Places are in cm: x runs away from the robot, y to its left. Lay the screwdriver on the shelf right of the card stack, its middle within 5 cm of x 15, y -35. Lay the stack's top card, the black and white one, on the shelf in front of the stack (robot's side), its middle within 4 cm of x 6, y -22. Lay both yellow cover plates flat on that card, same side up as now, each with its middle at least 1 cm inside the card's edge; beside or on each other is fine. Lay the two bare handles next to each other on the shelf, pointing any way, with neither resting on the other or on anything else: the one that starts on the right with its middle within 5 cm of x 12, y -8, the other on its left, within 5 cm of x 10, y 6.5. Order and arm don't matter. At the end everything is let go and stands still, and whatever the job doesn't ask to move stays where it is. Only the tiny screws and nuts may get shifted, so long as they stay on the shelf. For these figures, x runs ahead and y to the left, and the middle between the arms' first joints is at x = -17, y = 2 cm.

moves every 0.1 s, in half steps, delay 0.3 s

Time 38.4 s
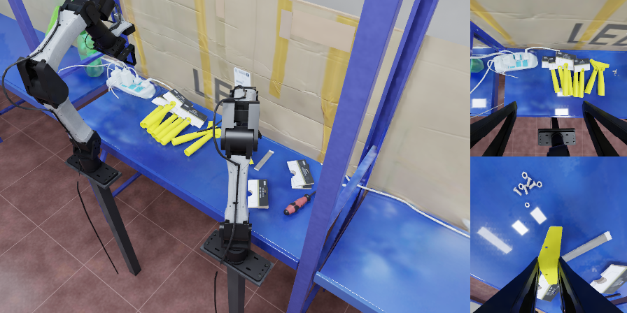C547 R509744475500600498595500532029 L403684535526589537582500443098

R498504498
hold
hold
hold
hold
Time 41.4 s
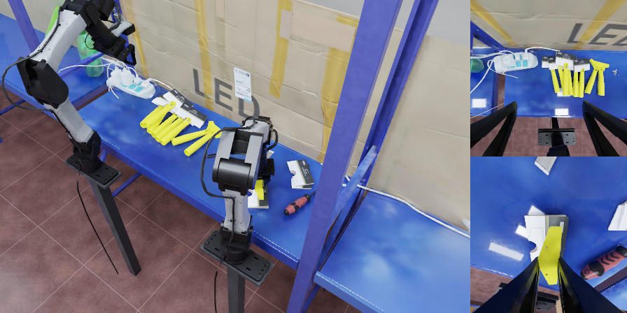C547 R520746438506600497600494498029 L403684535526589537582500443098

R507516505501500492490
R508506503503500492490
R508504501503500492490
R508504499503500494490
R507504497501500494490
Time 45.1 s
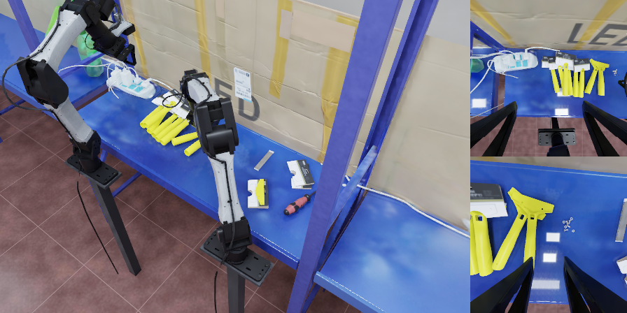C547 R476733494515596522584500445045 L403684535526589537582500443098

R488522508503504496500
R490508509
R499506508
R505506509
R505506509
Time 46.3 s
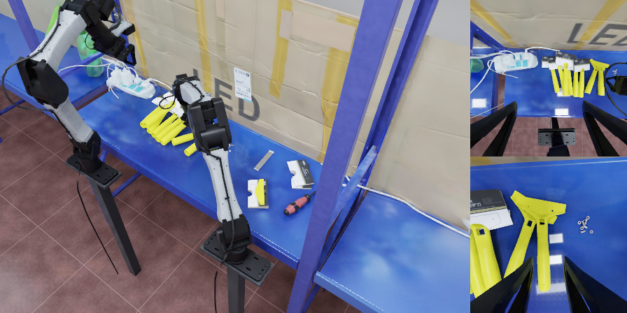C547 R472741498518596522577500437045 L403684535526589537582500443098

R503504507
R503502507
R503500507
R503500507
R503498507
R501496506
R501494506
R488500498504498499500
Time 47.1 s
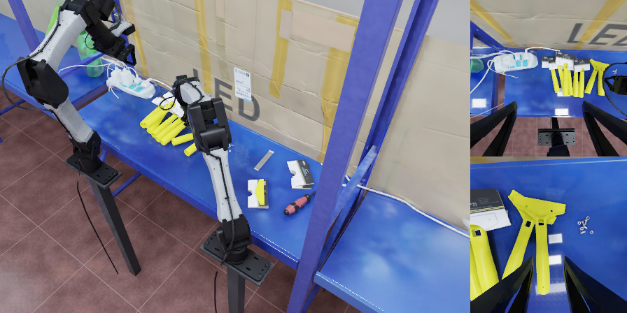C547 R472742498519596521577498437045 L403684535526589537582500443098

R473504489
R466524482504496499500
R463538476
R478544484
R490540500508500501500
R498526510510502502500
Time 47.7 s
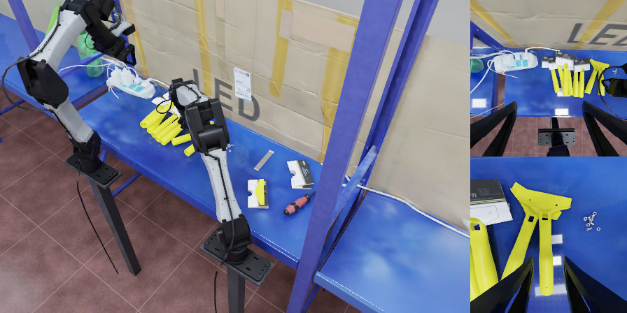C547 R468745497520596522578498438045 L403684535526589537582500443098

R500520510508502501500
R501510508506502501492
R501506504504500501492
R504506501502500498484
R505506497500500498484
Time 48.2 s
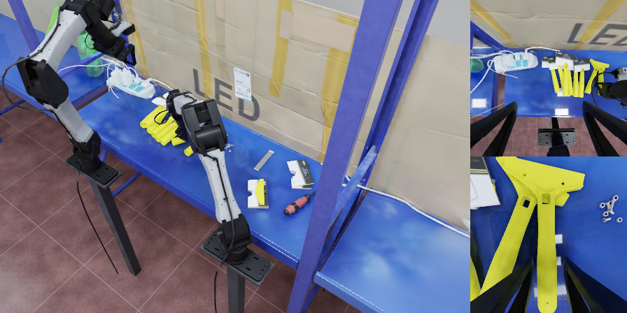C547 R466753495520595523579499438044 L403684535526589537582500443098

R505504497500500498484
R505504497500500498484
R516486490500500500492
R529468483500502500492
R536434478500502500492
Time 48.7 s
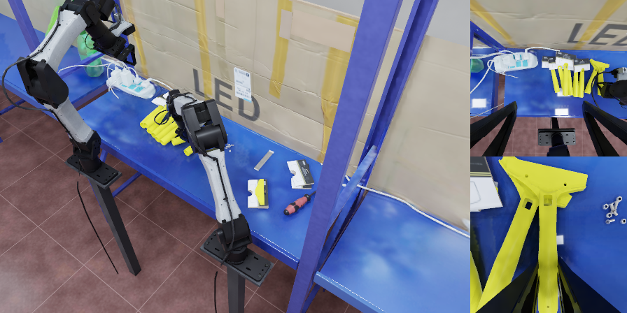C547 R466753496519595525579500438027 L403684535526589537582500443098

R540402478
R535390486504502501490
R528392490508500503490
R505444495506496501490
R489496492500492500490
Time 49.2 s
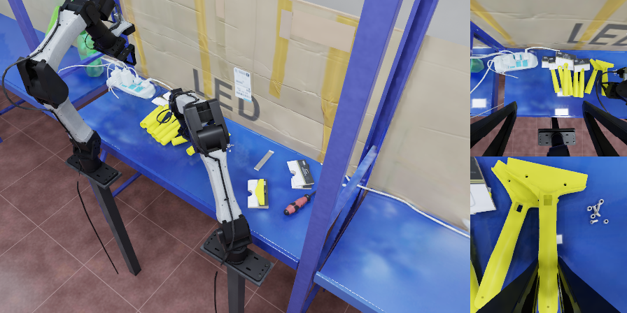C547 R470749493521595523577499437026 L403684535526589537582500443098

R489510494498494500490
R495508495
R495506495
R497506495
R497506495
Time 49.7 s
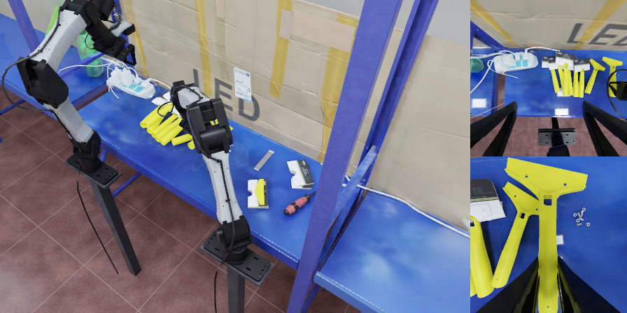C547 R471742493520595525577500436026 L403684535526589537582500443098

R497506495
R497506495
R497506495
R497504495
R499504496
R501502496
R501502496
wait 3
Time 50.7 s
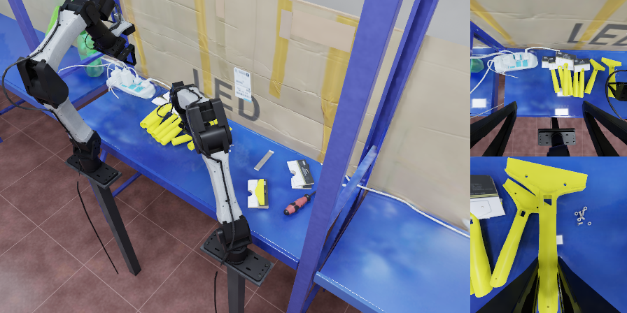C547 R470743493520595524578500437026 L403684535526589537582500443098

R512500490 L513510494500502502500
R523498482500496500490 L524518488498506502500
R556492457 L555544473495512503489
R581472440508494503490 L579560462495516505489
R602452436513496506490 L601574454497518508484
R607444443517494507490 L608576457499518506490
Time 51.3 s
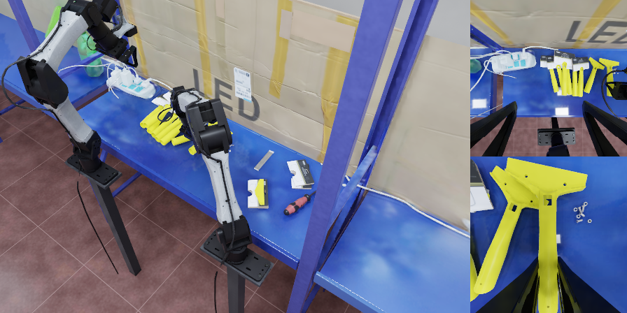C547 R472748489521595521579495439026 L406686533526590535580500440096

R586456458517492509490 L610578461499514506485
R569472465513490510490 L613582466499514506490
R539502482510490512490 L617586467499514506485
R519524495510492514490 L617588465497514506490
R501536506510494514490 L617586465499514506485
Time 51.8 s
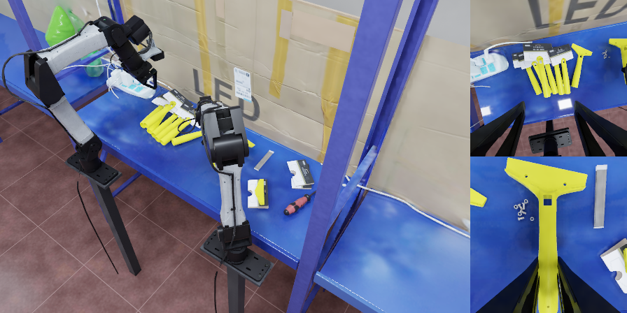C547 R493745472521596520580495440026 L427702521527593524566500425071

R493534515512496514490 L617586465501516506490
R494522523513496504490 L600594472505514507489
R500514524511496496490 L584600482507512507494
R501506518509498493490 L555598497508506503500
R504502513505500495490 L535596508510500502500
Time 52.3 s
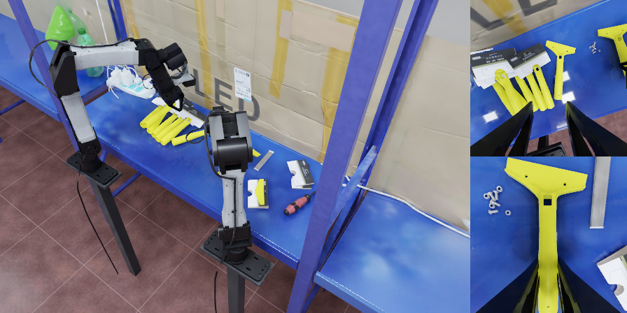C547 R497752468516596521582499442026 L450720510524596516553501415049

R503502507 L518574511503496496500
R503502505 L517552509495496493500
R503502505 L515528507495496493500
R503502505 L509518506497496495500
R503502505 L502516502
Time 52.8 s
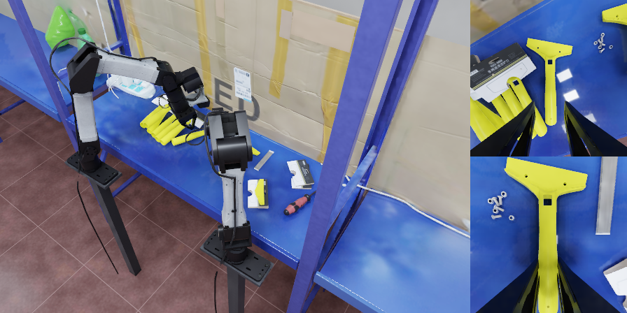C547 R498753470517595525582500443026 L458738508521596516549504413044

R503502505 L496516501
L494516501
L494516501
L492516501
L492516501495498503500
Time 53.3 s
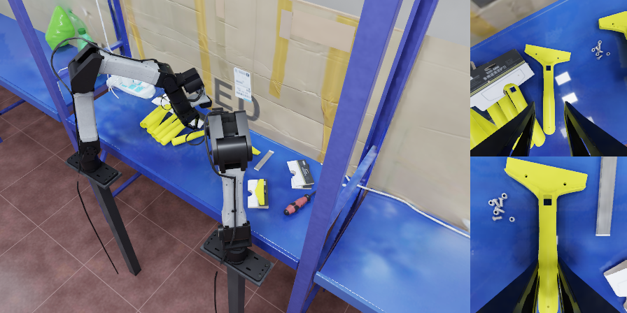C547 R498753470518595525582500443026 L461739509525595516549502413044

L492516501495498503500
L492516501497498504500
L492516501
L492516501497498506500
L492514501
L492514501
L492514501
R498500498500500500521 L494528497
R498500498500500500521 L497540495497500504500
R498482498500500500515 L501562492
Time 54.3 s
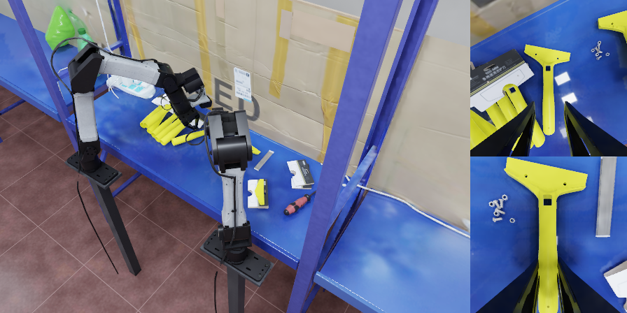C547 R498753471518595526582500443026 L461739509526595515549501413044

R500460500 L504576490500502502500
R500418500 L510570489
R499374504 L512558492
R505344497508500501500 L510536502
R515334480508500501500 L506528511501496496500
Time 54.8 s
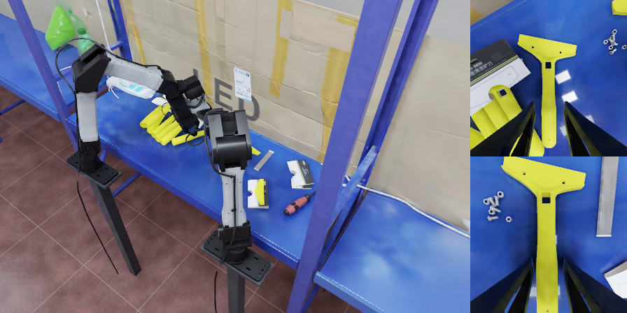C547 R498754470519595523582498443046 L460748508523596514549501413044

R541360438506500499516 L502520511500496498492
R566388408505500495516 L499516506500498500492
R586410383505500493522 L495514503498498500484
R592422373507498493515 L494512501498498502484
R584430374507496495521 L494512501498498502484
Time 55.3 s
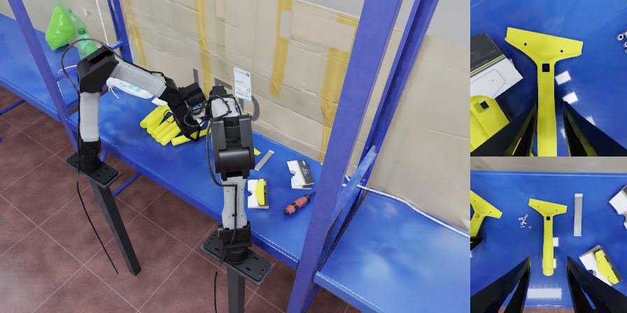C547 R501730471519594529582501443057 L461753508525596515549501413039

R575432377509492497514 L494512501500498502485
R553444389508490501515 L494512501500498502492
R535454400505488505508 L494512501500498502492
R510470427503486507507 L500494498500498502492
R495480446503486507500 L507474495504498503490
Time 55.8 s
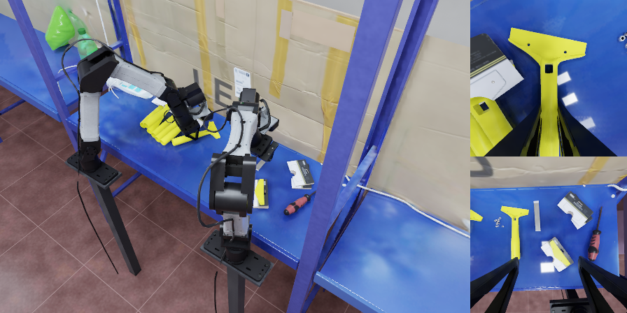C547 R521716448524591533579501439090 L461753509525596515549501413024

R495488481504488501500 L514444490506500503490
R503492505505490493500 L520416489508500501490
R504494511505494493500 L518412491510500500490
R503492509507496495500 L507420493510498500490
R502488502507498495500 L495466495502498502490
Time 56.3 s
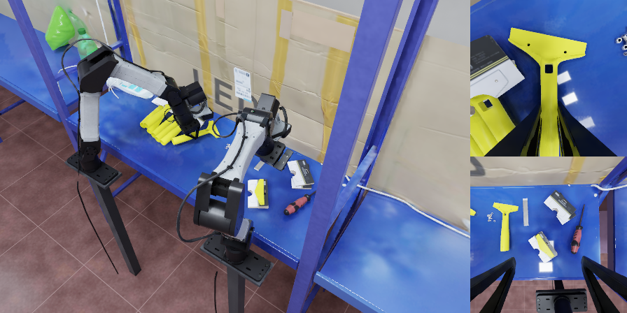C547 R526711438523591534581501441098 L462751508524596515550502413024

R500486500509498495500 L494506497494496501490
R500488500509500497500 L496514497492498501490
R498488500509500497500 L499512496494498501490
R498488498507500497500 L498510500
R498488498507500497500 L498506500
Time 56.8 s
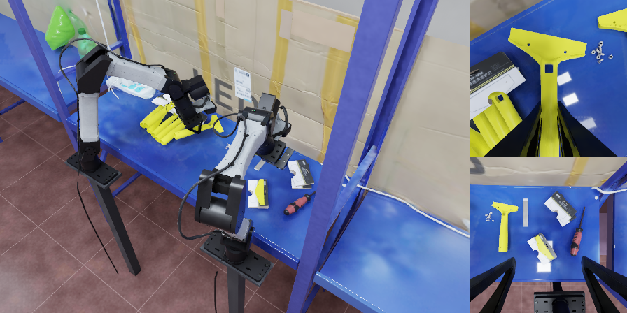C547 R527712439524591534582500443098 L465744507524596516549502413024

R498488498507500497500 L498504500
R498488498507500497500 L498504500
R496488497507500497500 L498504502
R496488497509500497500 L498504502
R496488497508500499500 L498504502
R496488497508500499500 L498504502
R496486499508500499500 L498504502
R496488499508500499500 L498504502
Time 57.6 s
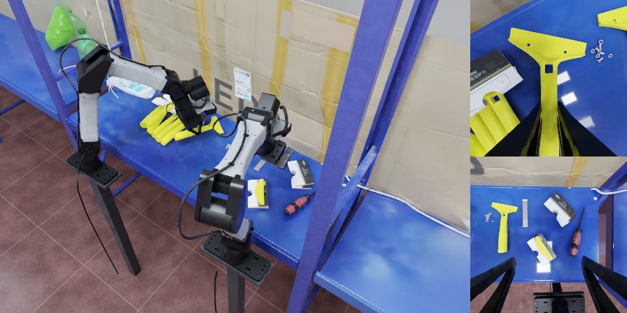C547 R527712439524591534582499443098 L465745506524596515549501413024

R496488497508500499500
R496486499508500499500
R496486499508500499500
R496486499508500499500 L496500485
R496488497508500499500 L495500471
R496488499508500499500 L488498435
R496488499508500499500 L489490407
R496488499508500499500 L490478401505500495490
R496488497508500499500 L492466414510498491490
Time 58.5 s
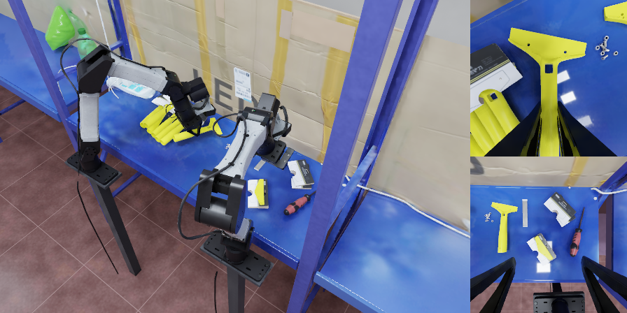C547 R527712439524591534582499443098 L463747505522597514551501414024

R496488497508500499500 L494480450512494492490
R496490499506500499500 L496498475513494494490
R496492499 L499516496513494496490
R498494500 L504524503513496494490
R498494500 L508524503505496495490
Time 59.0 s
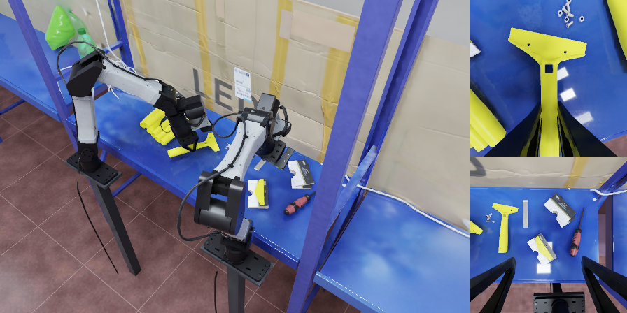C547 R527712439525590535582500443098 L461747486522597513548501412024

R498494500 L508524499497498495490
R498494500 L509512497
R498494500 L507504495
R498494500 L504500499
R498494500
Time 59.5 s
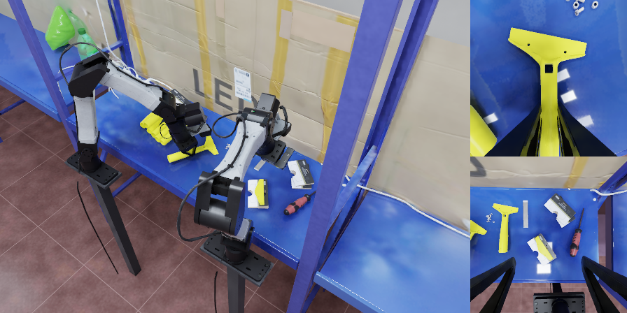C547 R527711439525590535582500443098 L460753486522596516550502414024

hold
hold
hold
hold
L498498500500500500523
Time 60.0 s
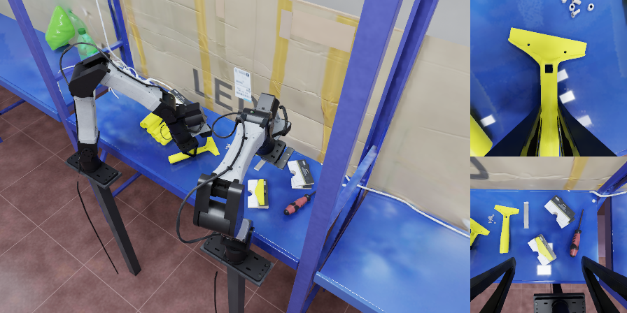C547 R527711439525590536582500443098 L461753486524596515550501414024

L500496500500500500523
L500480500500500500516
L500464500
L500420500
L506374501
L497340508504492490509
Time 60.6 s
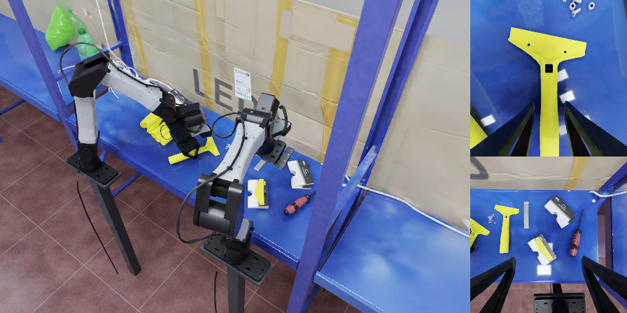C547 R527711439525590536582500443098 L460753486523596514550501414046

L475330514506484491509
L435350528514462490529
L408368541522444489524
L401386546524438488528
L409396546527440486516
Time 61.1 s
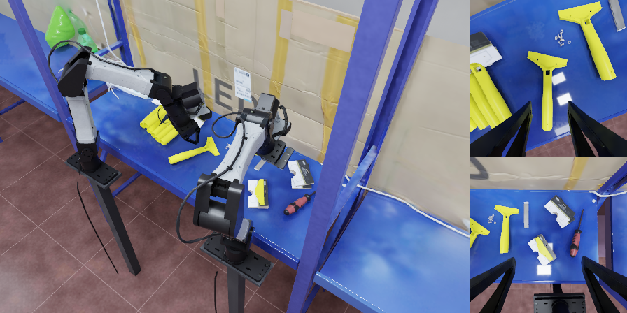C547 R527711439525590536582500443098 L462731487528595516554498416060

L429418535524454490513
L449432528520466491505
L477472516509478495500
L499506508498488500500
L506510503498494500500
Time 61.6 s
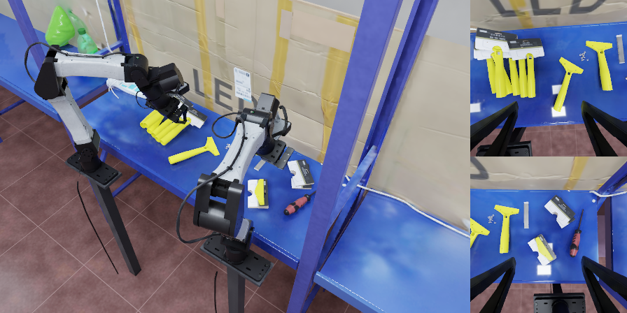C547 R527711439525590536582500443098 L447713493526590535578502437096

L504510501
L502502500
hold
L500496500
L498496500
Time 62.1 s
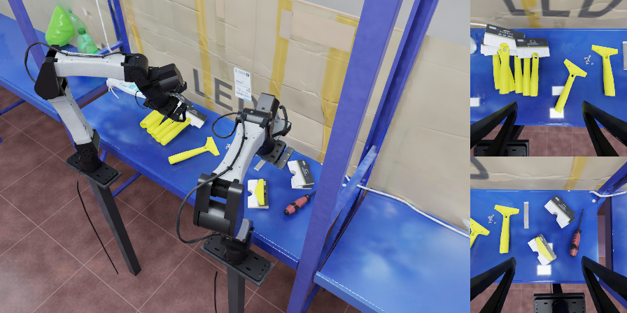C547 R527711439525590536582500443098 L446714494524590537582502443097

L498496500
L498496500
L498496500
L498496500
L498496500
L498496500
L498496500
hold
hold
L498496500
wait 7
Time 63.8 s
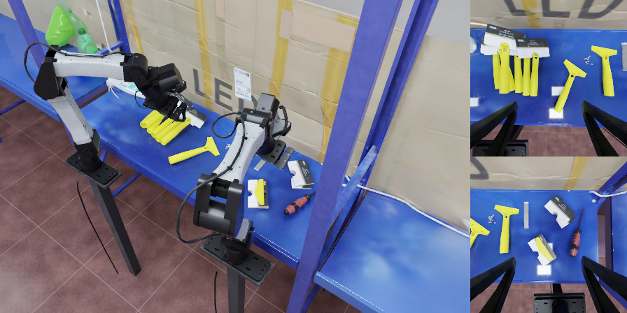C547 R527711439525590536582500443098 L446713494524589537582501443097

done
